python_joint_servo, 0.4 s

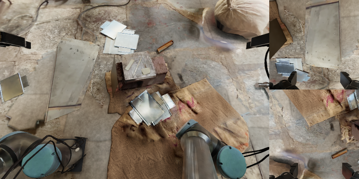R joints 48 -125 110 -98 -73 -38, 384 -432 439, 49 -4 -87, 2 100 -3, 88. L joints 72 -125 111 -105 -84 -11, 384 417 443, 48 -5 -87, 8 100 -1, 88. Camera 80 2 776, 38 1 -93, 1 -100 -1
right.servo_j([0.830, -2.187, 1.914, -1.711, -1.268, -0.662])
right.gripper.move(0.088)
left.servo_j([1.260, -2.181, 1.936, -1.826, -1.468, -0.196])
left.gripper.move(0.088)

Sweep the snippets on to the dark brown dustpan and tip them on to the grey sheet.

right.servo_j([1.196, -1.921, 1.945, -1.989, -1.495, -0.144])
right.gripper.move(0.087)
left.servo_j([1.316, -2.031, 1.923, -1.833, -1.787, 0.405])
left.gripper.move(0.074)
